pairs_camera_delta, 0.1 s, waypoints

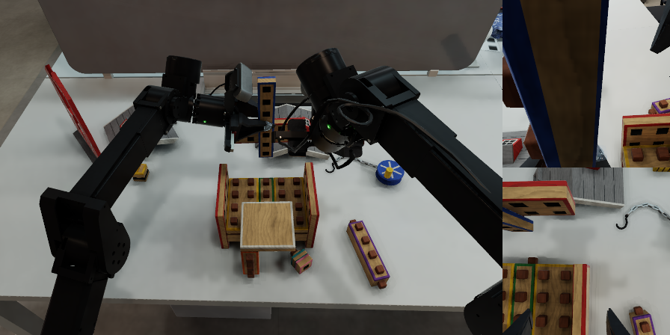R 116 -37 658, -5 14 99, 100 2 5, 47. L 32 -94 726, 97 12 21, 1 84 -55, 27. Camera 701, -3 -64 -77

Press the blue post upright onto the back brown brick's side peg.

R: position x=+0 y=+13 z=+15 rotation rx=+1.4 ry=+0.7 rz=+0.4 grip=-1 | L: position x=+3 y=+18 z=+24 rotation rx=+0.6 ry=+2.5 rz=+0.2 grip=-27
